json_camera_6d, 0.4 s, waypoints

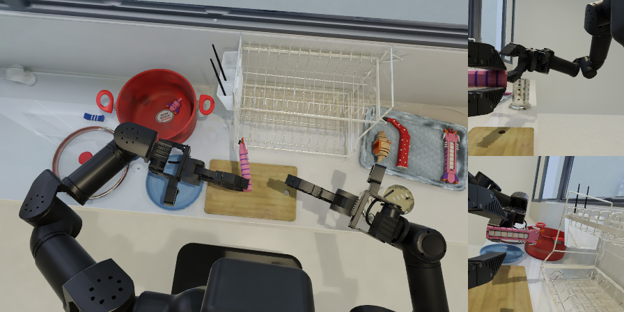R 155 69 826, -87 -36 34, 28 19 94, 56. L 27 82 849, 97 25 -2, -7 32 94, 29. Camera 1019, 0 -29 -96
{"right": {"position": [0.155, 0.069, 0.826], "rotation": [0.404, -0.913, 0.064, 0.284, 0.192, 0.940], "gripper": 0.056}, "left": {"position": [0.027, 0.082, 0.849], "rotation": [-0.243, 0.912, -0.329, -0.068, 0.323, 0.944], "gripper": 0.029}}

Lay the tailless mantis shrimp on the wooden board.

{"right": {"position": [0.261, 0.039, 0.807], "rotation": [0.136, -0.983, -0.124, 0.655, -0.005, 0.756], "gripper": 0.071}, "left": {"position": [0.034, 0.090, 0.882], "rotation": [0.023, 0.828, -0.560, -0.328, 0.535, 0.779], "gripper": 0.000}}
